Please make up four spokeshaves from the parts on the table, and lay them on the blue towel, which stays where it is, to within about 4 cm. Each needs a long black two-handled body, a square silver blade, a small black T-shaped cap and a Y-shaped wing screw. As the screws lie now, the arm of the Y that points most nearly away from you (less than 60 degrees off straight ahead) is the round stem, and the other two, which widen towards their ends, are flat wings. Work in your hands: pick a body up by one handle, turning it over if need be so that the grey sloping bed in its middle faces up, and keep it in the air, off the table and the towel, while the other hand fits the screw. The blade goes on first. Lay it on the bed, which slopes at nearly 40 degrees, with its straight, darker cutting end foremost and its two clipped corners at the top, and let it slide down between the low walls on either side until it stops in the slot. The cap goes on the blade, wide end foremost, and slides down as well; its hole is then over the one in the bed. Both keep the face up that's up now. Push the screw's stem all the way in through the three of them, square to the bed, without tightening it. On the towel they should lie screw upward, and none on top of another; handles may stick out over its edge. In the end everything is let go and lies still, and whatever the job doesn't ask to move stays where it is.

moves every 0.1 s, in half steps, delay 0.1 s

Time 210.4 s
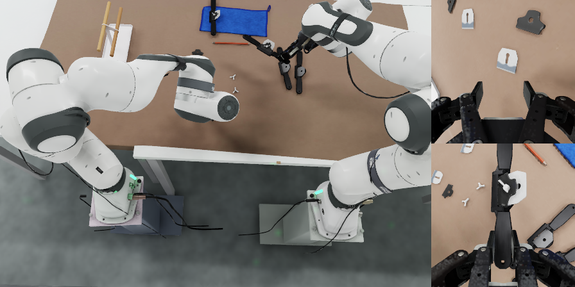C568 R566748436451586509557524579024e618642324 L489768399470581550555558440060e420644328

R496504506
R496504506
R496504506
R496504506
R496504506
R496504506
R498504505
R498502505
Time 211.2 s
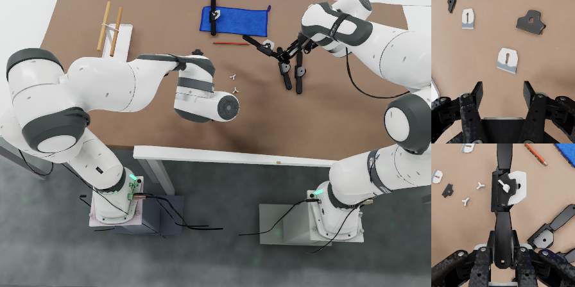C568 R566748436451586509556524579024e618642324 L489768399470581550555558440060e420644328

R498500505
R498498505
R498496505
R499498503
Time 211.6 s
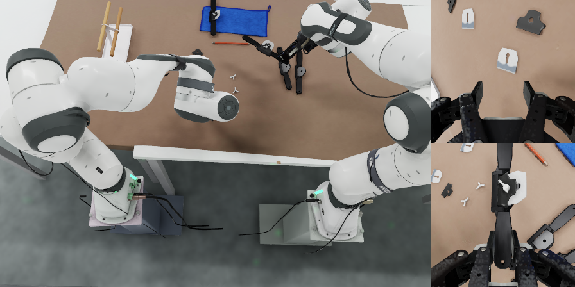C568 R566749437451586509556524579024e618642325 L489768399470581550555558440060e420644328

hold
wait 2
R488500515499506498490
R474502533501512497490
R457506556502522495490
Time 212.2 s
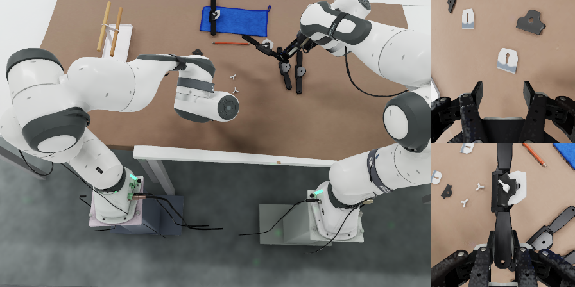C568 R565748439451586510557523579024e617642327 L489768399470581550555558440060e420644328

R443510569501528493490
R437512575500530491490
R437514579500532491490
R441514582501534488490
